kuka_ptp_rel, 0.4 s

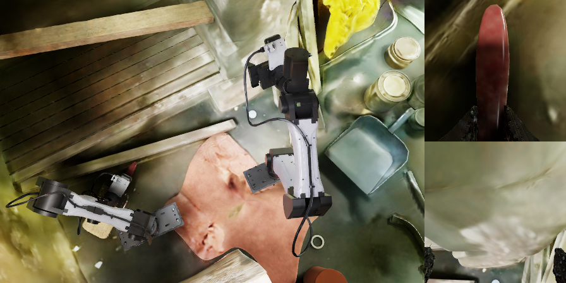R joints -19 52 65 -50 -15 -12, 274 -276 498, 81 -1 -58, -1 -100 1, 94. L joints 49 144 28 26 39 104, 204 294 25, 48 -42 -77, -78 -61 -16, 21. Camera -110 55 1513, 21 -10 -97, -41 -91 0

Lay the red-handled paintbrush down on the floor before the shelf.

L: PTP_REL {A1 -0.57, A2 1.31, A3 -0.51, A4 0.33, A5 0.31, A6 -0.34}
L: GRIP(0.0)
